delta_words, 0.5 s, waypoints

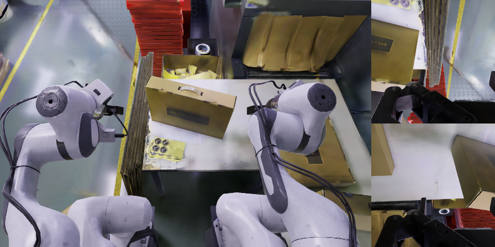R 308 708 457, -4 89 45, -100 -4 -1, 87. L -275 694 444, 1 87 49, -100 0 1, 87. Camera 1100, 2 87 50, 100 -2 0

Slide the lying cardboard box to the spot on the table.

R right 179 down 20 away 91 tipnear 6 tipleft 6
